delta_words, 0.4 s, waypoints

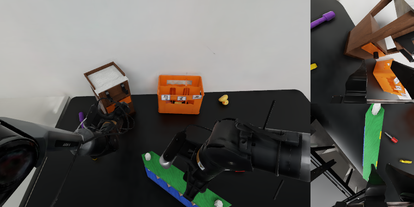R 81 459 138, -11 99 6, 56 2 83, 29. L -161 499 392, -2 50 87, 57 -71 42, 67. Camera 628, -3 76 65, 100 4 0

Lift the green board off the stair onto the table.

R left 23 down 15 near 1 tipaway 2 cw 3 tipleft 2 open 1 L right 0 tipaway 0 open 1
